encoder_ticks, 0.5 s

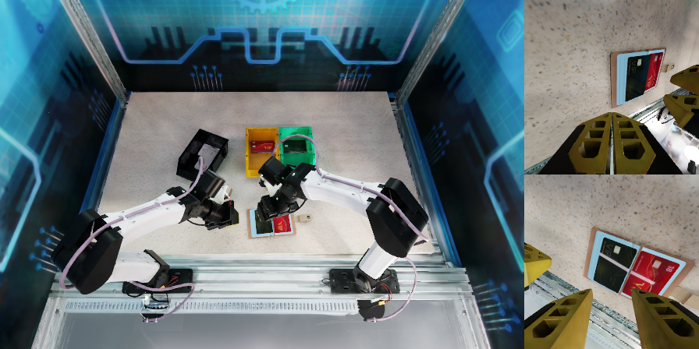R joints 49 95 62 -44 -13 28, 189 -28 69, -4 31 -95, 39 -87 -30, 44. L joints -38 75 35 -25 26 -48, 169 80 58, 3 -57 -82, 6 -82 57, 0. Camera -172 2 942, 50 0 -87, 0 -100 1
2607,3127,2750,1544,1895,2362,44,1613,2902,2441,1766,2338,1501,0

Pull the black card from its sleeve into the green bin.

2573,3064,2657,1646,1874,2033,62,1584,2950,2462,1814,2323,1445,0
